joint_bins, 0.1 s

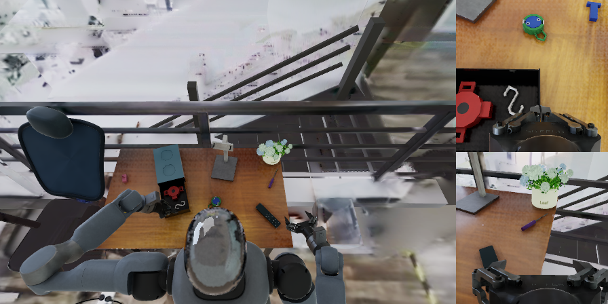R joints -117 71 71 135 27 -28 -30, 302 -344 112, 80 19 -57, 24 -97 0, 103. L joints 41 -6 13 -113 -32 23 46, 344 249 41, 13 -48 -86, -97 -26 0, 3. Camera -94 -32 1268, 55 1 -84, -1 -100 -1

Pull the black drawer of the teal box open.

128 128 128 128 128 128 128 255 129 129 128 127 127 127 126 0
